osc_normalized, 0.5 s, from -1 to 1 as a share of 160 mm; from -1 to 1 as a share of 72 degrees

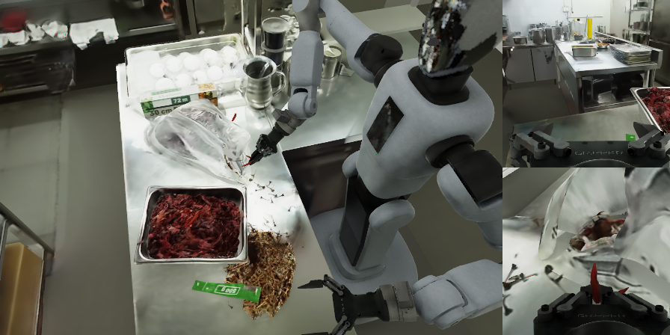R 370 -271 12, 69 14 -71, 21 -98 0, 10. L 424 339 250, 93 -25 -28, -27 -96 -1, 102. Camera 590 505 1091, -16 -56 -81, -96 26 1

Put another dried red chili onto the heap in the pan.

[-0.038, 0.094, 0.270, 0.001, 0.000, -0.002, 0.83, 0.000, 0.000, 0.000, 0.000, 0.000, 0.000, -1.00]
